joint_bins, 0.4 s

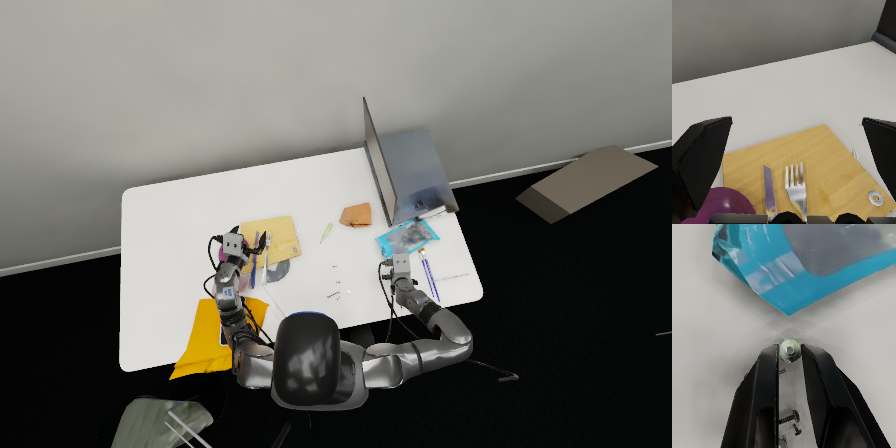R joints -30 -76 56 -14 92 12 -30, 266 -234 22, 58 1 -81, 5 -100 3, 13. L joints -26 31 24 -25 -18 64 -22, 362 215 167, 92 -23 -32, -23 -97 3, 82. Camera 67 -46 1056, 33 1 -94, -1 -100 -1

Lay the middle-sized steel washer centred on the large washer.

90 153 132 109 121 162 115 28 128 128 128 128 128 128 128 255
